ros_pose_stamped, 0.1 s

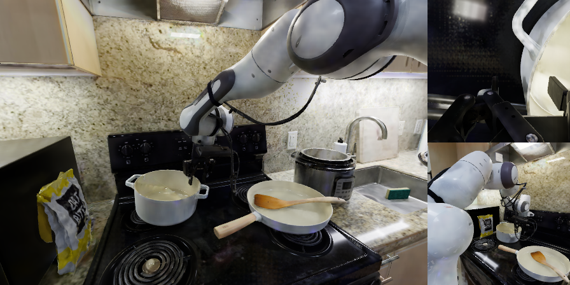R 747 137 77, 6 16 -99, -9 98 15, 60. Camera 99 379 424, 87 -43 -25, -45 -89 -2
pose: {position: {x: 0.7466, y: 0.1375, z: 0.0769}, orientation: {x: -0.043, y: 0.995, z: 0.079, w: 0.032}}
gripper: {position: 0.0599}

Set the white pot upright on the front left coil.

pose: {position: {x: 0.7503, y: 0.1413, z: 0.0622}, orientation: {x: -0.043, y: 0.995, z: 0.080, w: 0.033}}
gripper: {position: 0.0602}
